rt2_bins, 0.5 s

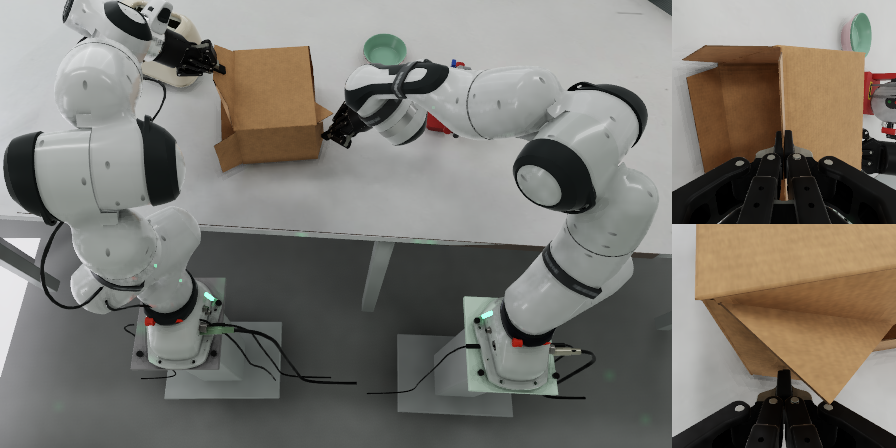R 407 74 55, 2 65 -76, 100 -3 0, 0. L 495 334 174, 23 -65 -73, 6 -74 67, 4. Camera -313 19 1129, 41 2 -91, 6 -100 1

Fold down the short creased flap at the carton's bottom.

0 128 136 127 128 128 128 254 128 128 128 128 128 128 254
